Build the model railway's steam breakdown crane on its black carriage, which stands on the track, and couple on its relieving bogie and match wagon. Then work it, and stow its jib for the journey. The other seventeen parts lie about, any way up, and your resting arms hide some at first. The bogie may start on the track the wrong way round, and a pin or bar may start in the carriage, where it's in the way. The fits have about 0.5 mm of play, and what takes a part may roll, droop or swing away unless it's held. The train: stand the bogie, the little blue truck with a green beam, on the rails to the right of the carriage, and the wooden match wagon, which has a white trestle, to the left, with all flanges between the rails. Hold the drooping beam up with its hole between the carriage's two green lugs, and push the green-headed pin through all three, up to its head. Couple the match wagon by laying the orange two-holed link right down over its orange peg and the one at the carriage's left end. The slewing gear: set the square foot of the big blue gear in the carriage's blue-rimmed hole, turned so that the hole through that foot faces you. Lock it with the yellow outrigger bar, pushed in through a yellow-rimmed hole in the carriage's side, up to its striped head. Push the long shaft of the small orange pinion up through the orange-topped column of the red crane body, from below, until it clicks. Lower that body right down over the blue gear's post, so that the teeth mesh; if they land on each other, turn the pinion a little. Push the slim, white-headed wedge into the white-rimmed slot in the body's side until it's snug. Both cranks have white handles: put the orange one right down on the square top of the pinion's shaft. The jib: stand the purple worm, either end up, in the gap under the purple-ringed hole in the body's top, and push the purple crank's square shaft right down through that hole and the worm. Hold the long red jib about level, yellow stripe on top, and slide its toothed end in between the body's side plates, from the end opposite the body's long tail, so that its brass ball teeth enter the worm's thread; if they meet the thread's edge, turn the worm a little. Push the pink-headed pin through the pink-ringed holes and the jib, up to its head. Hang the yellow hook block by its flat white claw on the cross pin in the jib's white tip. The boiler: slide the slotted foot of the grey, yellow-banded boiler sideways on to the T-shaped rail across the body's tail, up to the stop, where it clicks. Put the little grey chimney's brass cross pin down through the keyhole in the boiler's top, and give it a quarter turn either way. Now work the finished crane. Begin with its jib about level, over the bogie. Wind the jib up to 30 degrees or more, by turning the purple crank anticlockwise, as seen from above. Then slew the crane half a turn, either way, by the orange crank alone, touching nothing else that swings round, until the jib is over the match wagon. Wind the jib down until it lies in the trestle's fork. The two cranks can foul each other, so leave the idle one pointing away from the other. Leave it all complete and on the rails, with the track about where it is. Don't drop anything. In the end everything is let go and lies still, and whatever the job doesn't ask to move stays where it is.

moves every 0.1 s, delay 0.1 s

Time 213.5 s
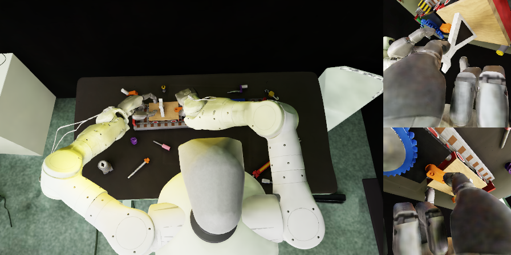C571 R483796372480598502503503400029e557701323 L454792371575565507491500600031e399714284

R508490494499502505500 L495497495497496502500
R508490493498502505500 L495497495496496502500
R508490494498501505500e508483498 L495496495496496502500
R508490494498501505500e505481497 L496496495497496502500
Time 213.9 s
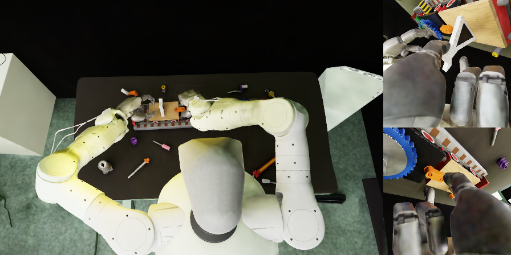C571 R486792369473596500501500400029e563697323 L452791368573567507485505599031e397712281

R506490495499501504500 L496497496497497502500
R507494494500501503508 L496500494497497501500
R509496491500501503508 L497502491497496501500
R510497491499501503500e503486496 L496502490497496502500
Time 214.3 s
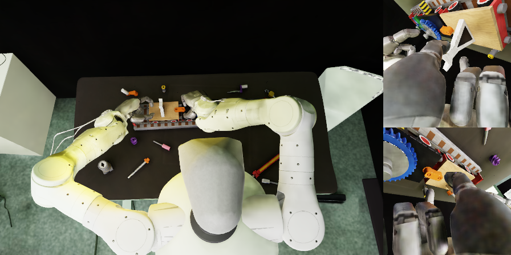C571 R489790366468595499500499400035e566692322 L451791365572569508480510597031e395710278

R510496491499501503500e500484496 L496502490497497502500
R509495491500501503500 L496502489497497502500
R510497491500501503500 L496502489497496502500
R510497491500501504500 L496502490497496502500
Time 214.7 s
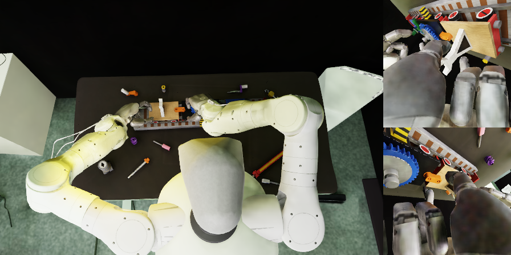C571 R493788362464593498498498400036e568687321 L450792361569571508475514596031e393709274

R509497492499501503500e500487496 L497502491498497501500
R509498492499501502505e495485495 L497503490498497501500
R508497491500501503505 L497505488497497502500
R510498490500501503500 L497505488497497502500
